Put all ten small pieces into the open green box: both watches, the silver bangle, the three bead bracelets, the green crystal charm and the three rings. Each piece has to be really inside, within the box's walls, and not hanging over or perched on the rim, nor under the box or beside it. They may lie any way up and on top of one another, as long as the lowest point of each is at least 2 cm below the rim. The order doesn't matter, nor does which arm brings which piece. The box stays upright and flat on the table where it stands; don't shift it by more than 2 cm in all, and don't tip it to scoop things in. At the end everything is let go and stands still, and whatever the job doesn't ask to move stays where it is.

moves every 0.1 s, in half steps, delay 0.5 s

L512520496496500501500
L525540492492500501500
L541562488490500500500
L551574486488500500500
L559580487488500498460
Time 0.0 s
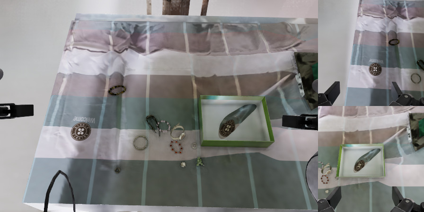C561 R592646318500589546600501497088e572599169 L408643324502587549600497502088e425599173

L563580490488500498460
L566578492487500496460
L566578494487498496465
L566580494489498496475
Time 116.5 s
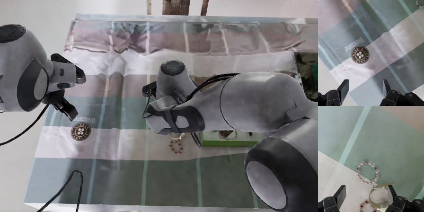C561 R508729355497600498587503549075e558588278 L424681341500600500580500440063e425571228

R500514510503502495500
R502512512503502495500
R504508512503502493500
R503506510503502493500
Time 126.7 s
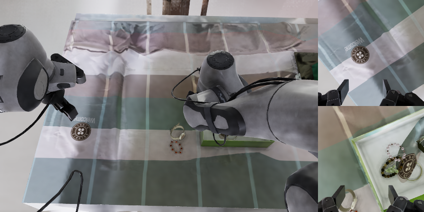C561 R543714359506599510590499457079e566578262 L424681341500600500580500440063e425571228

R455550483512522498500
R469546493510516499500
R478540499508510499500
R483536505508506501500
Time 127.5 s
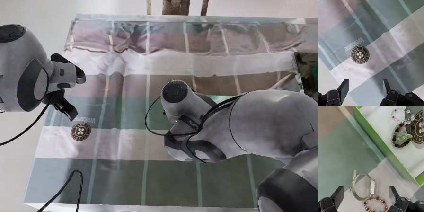C561 R525726349516598515577497436080e558581265 L424681341500600500580500440063e425571228

R486516504506500501500
R488516504506500501500
R491514505506500501500
R493512505506500501500
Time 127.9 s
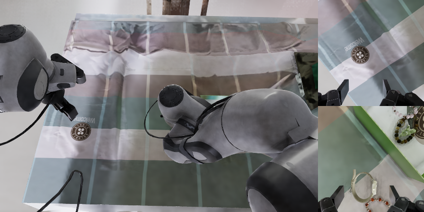C561 R523730349517597515575497434080e556583268 L424681341500600500580500440063e425571228

R493508505506500501500
R493506505506500501500
R493504505508500501500
R494504501506500501500
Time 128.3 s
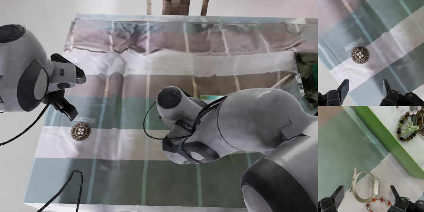C561 R522732348517597515575497434080e554584270 L424681341500600500580500440063e425571228

R496504499
R499502496
R503500495
R503498495
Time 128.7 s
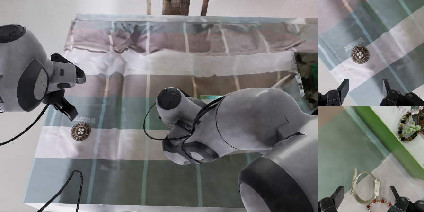C561 R522733349517597516576498435080e554584270 L424681341500600500580500440063e425571228

R503498495
R501498496
R501498496
R502496498
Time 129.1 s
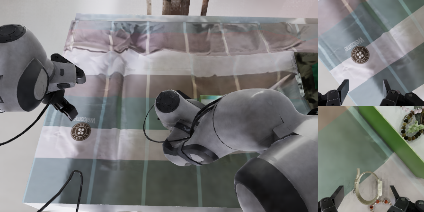C561 R521733350516597518576500434080e553585270 L424681341500600500580500440063e425571228

R502496498
R502496498
R500496498
R500496500
R500496500
R502496500
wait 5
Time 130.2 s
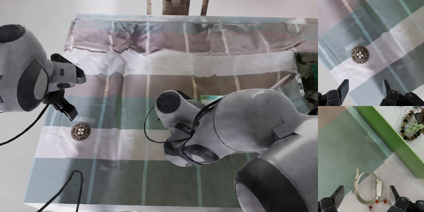C561 R521734349516597518576500434080e553585270 L424681341500600500580500440063e425571228

R503500504
R503500506
R503510506
R503520506
R501526506
R499532504
R497536505
R495536505
R495536507
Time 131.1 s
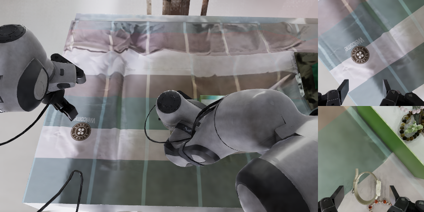C561 R522733349516597518575500434080e553584270 L424681341500600500580500440063e425571228

R493532509
R493526509
R491520509
R492516511
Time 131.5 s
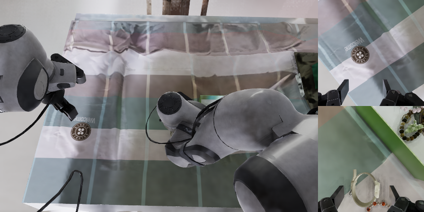C561 R523735349516597518576499435080e553585271 L424681341500600500580500440063e425571228

R490514512
R490514512
R492512511
R493510509500502500460
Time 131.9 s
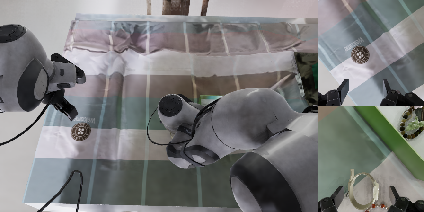C561 R523738348516597518576499435080e552586273 L424681341500600500580500440063e425571228

R495508507500502500460
R499504504500500500460
R500500502500500500460
R500498500500500500460
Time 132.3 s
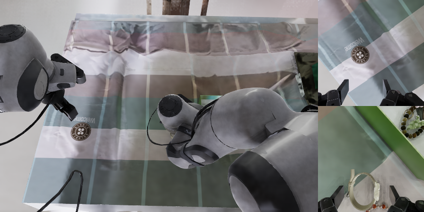C561 R523739349516597518576500434080e551587273 L424681341500600500580500440063e425571228

R500496498500500500460
R500496498500500500460
R500496498500500500460
hold
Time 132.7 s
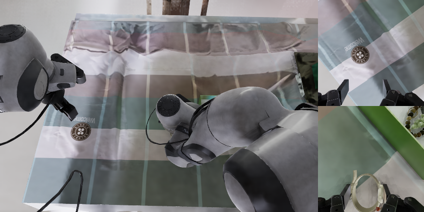C561 R522740350516597518575500434057e550588275 L424681341500600500580500440063e425571228

hold
hold
hold
hold
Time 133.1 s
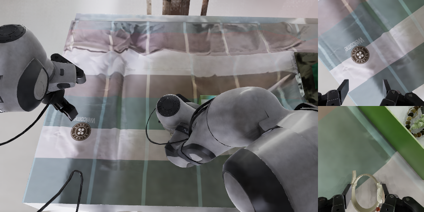C561 R522740350516597518575500434055e550588274 L424681341500600500580500440063e425571228

hold
R502498498
R502498498
R502498498
R502498498
R502498498
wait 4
R504498497
R504500497
R502500498
R502500498
hold
R504476497
R504452499
R523410507500492500490
R540374510498484500490
R565360518498476500490
R588358523498470500490
R594390522498470500490
R594424518496474501490
R588462517496476501490
